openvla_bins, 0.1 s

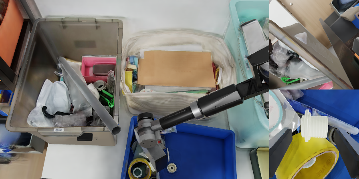R 71 284 895, 13 66 74, 46 62 -64, 42. L -459 20 691, -1 49 87, -70 -62 35, 82. Camera 998, 0 -47 -88

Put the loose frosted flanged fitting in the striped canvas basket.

129 129 129 128 128 128 127 128 128 128 128 128 128 255
